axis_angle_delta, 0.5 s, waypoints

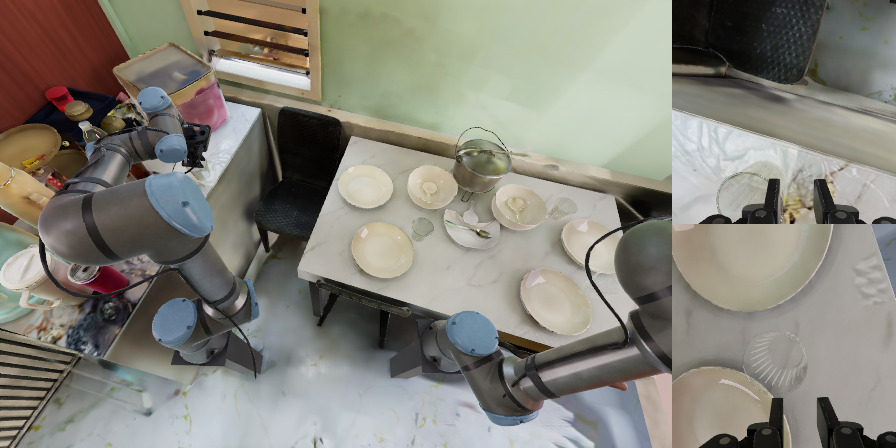R 179 -992 197, 13 17 -98, -57 -79 -21, 25. L 562 475 215, 20 -1 -98, -98 2 -20, 25. Camera -174 -13 1019, 52 -1 -85, 3 -100 3

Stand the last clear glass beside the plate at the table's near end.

right position: 0.1 0.0 0.0; rotation: -0.19 0.48 -0.86 0.1; gripper: 2.5
left position: 2.4 6.5 -4.2; rotation: 0.03 -0.01 1.00 5.0
